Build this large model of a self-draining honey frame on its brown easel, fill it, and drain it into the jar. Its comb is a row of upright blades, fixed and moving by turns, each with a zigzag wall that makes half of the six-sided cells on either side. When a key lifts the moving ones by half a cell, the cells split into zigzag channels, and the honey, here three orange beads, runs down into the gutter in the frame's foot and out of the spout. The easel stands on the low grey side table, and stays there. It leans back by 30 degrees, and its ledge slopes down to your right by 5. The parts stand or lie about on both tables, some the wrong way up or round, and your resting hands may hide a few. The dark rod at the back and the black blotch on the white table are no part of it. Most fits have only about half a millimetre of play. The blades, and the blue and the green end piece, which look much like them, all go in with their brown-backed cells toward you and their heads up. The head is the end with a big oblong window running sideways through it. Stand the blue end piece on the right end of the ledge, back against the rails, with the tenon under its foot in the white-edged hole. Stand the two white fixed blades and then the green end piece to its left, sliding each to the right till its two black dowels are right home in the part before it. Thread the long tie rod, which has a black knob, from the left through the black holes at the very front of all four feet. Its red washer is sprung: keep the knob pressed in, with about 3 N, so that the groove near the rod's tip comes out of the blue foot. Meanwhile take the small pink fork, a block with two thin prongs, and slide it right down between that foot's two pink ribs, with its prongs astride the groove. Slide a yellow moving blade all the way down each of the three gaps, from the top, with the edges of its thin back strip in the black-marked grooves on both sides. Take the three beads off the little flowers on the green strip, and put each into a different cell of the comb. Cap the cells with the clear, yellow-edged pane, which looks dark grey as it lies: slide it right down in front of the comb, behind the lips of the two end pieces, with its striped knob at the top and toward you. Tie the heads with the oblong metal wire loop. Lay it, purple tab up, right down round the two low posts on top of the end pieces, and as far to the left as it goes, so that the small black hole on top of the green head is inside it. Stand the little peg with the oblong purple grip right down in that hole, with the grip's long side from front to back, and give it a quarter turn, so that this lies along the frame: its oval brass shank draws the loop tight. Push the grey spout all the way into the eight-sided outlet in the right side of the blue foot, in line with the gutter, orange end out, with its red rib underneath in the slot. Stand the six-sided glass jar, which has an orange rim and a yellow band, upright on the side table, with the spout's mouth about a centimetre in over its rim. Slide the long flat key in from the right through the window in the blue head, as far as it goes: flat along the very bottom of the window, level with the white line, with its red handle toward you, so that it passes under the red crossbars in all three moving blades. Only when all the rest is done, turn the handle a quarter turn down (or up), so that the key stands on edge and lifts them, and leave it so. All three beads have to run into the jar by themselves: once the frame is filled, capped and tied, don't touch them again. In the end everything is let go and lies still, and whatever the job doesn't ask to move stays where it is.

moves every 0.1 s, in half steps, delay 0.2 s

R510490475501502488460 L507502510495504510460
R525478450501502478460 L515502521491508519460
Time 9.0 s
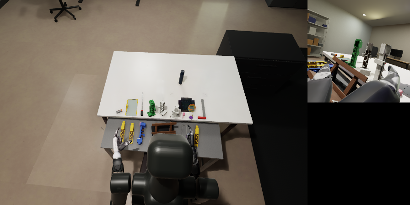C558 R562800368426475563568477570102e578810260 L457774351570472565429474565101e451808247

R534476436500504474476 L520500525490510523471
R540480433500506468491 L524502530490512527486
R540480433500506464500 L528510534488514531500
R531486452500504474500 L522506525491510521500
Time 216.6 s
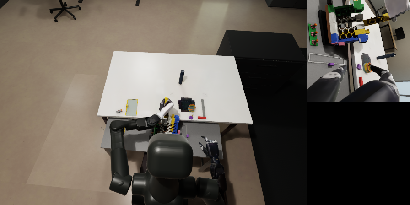C558 R588778343449541576515418555045e609796237 L529757412488499599599504512019e449747349

L506484506
L504488502
L502492500
L502494500
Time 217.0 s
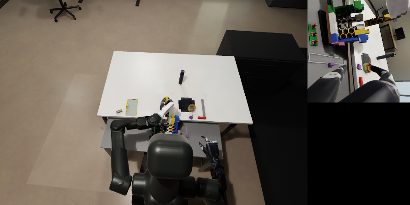C558 R588778343449541576515418555045e609796237 L530756413488500599599504512019e450747350

L502494502
L502494502
L502494500
hold
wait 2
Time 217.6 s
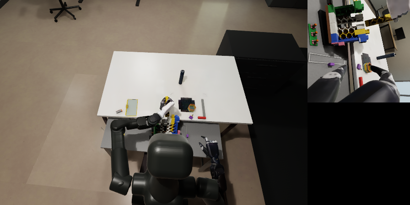C558 R588778343449541576515418555045e609796237 L530755413488500599599504512019e450746350

hold
L494502500
L490506503500498498490
L490506503
L490506503
L488508501500498496490
L486510501500496494490
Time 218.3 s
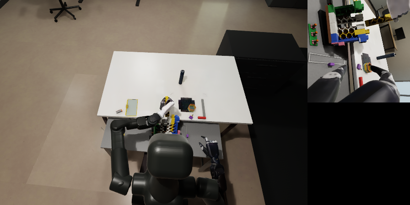C558 R588778343449541576515418555045e609796237 L530756413488500599599503512019e450747350

L486510503
L486508503
L486506503502496496490
L488510499
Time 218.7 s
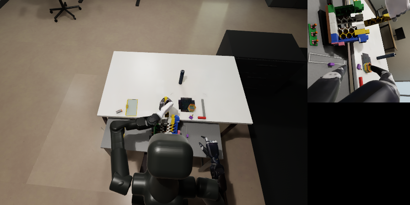C558 R588778343449541576515418555045e609796237 L528757413487501599599501513019e449748349

L490514497
L490512497
L488510497500500502490
L494510496
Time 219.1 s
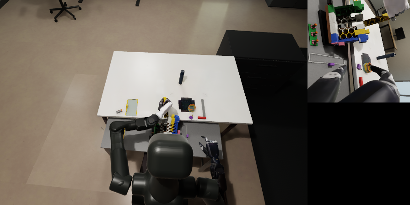C558 R588778343449541576515418555045e609796237 L527758413486501599599499514019e448750349

L500510498498500504490
L502512498498502506490
L502514498498502506490
L502516498498502506490e502510498
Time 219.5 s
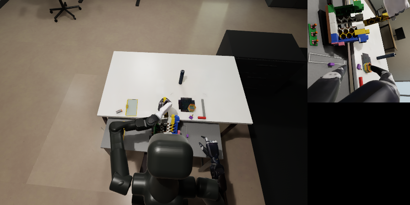C558 R588778343449541576515418555045e609796237 L527758413487500599599500513019e448750348

L504518498499502508490
L506522496497502508490
L506524496497502508490
L500500500500500500490
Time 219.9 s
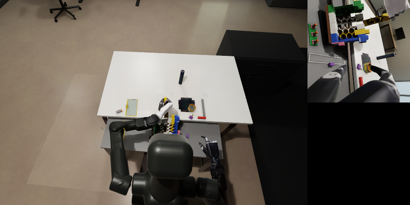C558 R588778343449541576515418555045e609796237 L528758413488500599599502512019e448750349

L500500500
hold
L500506500
L494506500
L488510501500496498490
L484510501
L484512501498496498490
